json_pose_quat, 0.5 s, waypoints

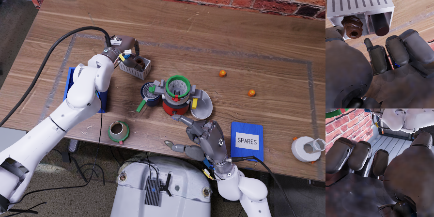R 359 0 206, 22 98 -4, -72 13 -68, 69, tips -60 -124 233, -59 -205 234, -20 -138 138, 3 -141 131, 16 -149 122. L 644 177 81, 7 -16 -98, 92 38 0, 45, tips -74 144 214, -73 199 215, -36 150 119, -14 155 117, 2 161 108. Camera 187 0 810, 36 6 -93, 17 -99 0
{"right": {"position": [0.359, 0.000, 0.206], "rotation": [0.663, -0.625, 0.357, 0.205], "gripper": 0.069, "thumb": [-0.060, -0.124, 0.233], "index": [-0.059, -0.205, 0.234], "middle": [-0.020, -0.138, 0.138], "ring": [0.003, -0.141, 0.131], "little": [0.016, -0.149, 0.122]}, "left": {"position": [0.644, 0.177, 0.081], "rotation": [0.074, 0.555, 0.827, -0.047], "gripper": 0.045, "thumb": [-0.074, 0.144, 0.214], "index": [-0.073, 0.199, 0.215], "middle": [-0.036, 0.150, 0.119], "ring": [-0.014, 0.155, 0.117], "little": [0.002, 0.161, 0.108]}}

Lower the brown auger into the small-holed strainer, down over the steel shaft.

{"right": {"gripper": 0.073, "thumb": [-0.060, -0.125, 0.233], "index": [-0.059, -0.204, 0.235]}, "left": {"position": [0.644, 0.174, 0.069], "gripper": 0.000, "thumb": [-0.070, 0.152, 0.212], "index": [-0.069, 0.192, 0.214]}}
